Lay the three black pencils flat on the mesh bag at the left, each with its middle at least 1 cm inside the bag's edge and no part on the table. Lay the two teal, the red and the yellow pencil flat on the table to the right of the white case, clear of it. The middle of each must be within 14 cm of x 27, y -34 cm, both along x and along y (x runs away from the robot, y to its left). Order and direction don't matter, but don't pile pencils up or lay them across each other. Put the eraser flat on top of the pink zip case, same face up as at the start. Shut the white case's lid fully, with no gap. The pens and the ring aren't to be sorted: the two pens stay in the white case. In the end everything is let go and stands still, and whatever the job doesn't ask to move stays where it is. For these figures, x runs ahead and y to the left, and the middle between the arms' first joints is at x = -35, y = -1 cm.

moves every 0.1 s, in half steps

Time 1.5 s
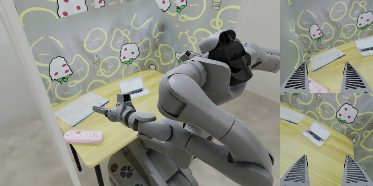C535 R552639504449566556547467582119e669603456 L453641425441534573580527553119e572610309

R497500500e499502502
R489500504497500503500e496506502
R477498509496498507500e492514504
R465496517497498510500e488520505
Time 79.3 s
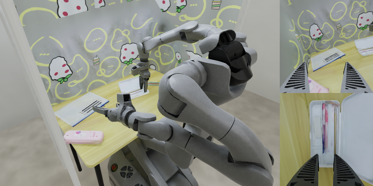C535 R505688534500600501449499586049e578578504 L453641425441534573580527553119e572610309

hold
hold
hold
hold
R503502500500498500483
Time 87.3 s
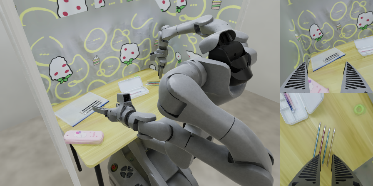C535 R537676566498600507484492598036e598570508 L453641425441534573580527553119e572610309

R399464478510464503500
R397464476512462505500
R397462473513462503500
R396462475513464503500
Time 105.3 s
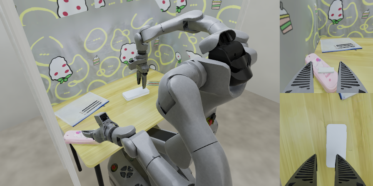C535 R501668516499600501448499585060e577564505 L434666411436547561570500572084e533609287

hold
hold
hold
hold
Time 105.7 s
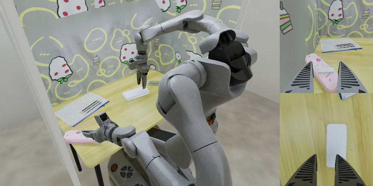C535 R501668516499600501448499585060e578564505 L434666411436547561570500572084e533609287

hold
hold
hold
hold
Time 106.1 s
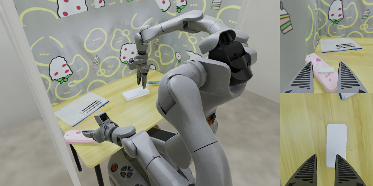C535 R501668516499600501448499585060e578564505 L434666411436547561570500572084e533609287

hold
hold
hold
hold
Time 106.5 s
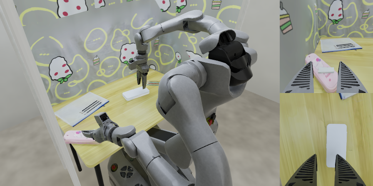C535 R501668516499600501448499585060e578564505 L434666411436547561570500572084e533609287

done
